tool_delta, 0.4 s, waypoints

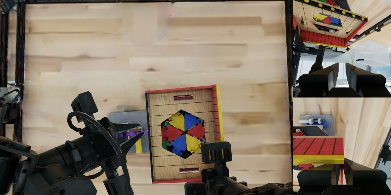R 117 636 -155, -18 98 -1, 7 1 -100, 4. L -37 506 -36, 76 56 32, -41 4 91, 13. Camera 870, -3 100 5, 100 3 0

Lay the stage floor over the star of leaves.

R501500506500500500496 L500499500500500500499
